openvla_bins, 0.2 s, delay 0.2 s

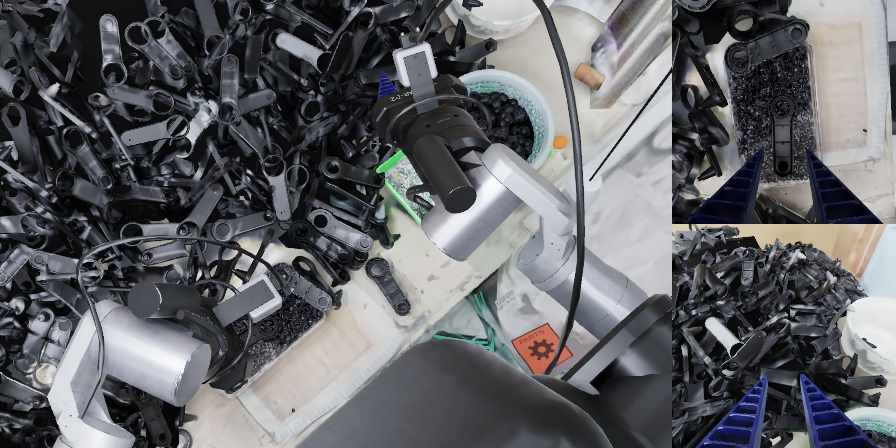R 81 -201 1062, -29 -67 69, 94 -35 5, 35. L -127 153 1052, 27 8 96, 57 79 -23, 44. Camera 1121, 0 -27 -96

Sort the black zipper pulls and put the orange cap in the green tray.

160 119 134 126 139 134 83 119 131 121 131 101 100 111
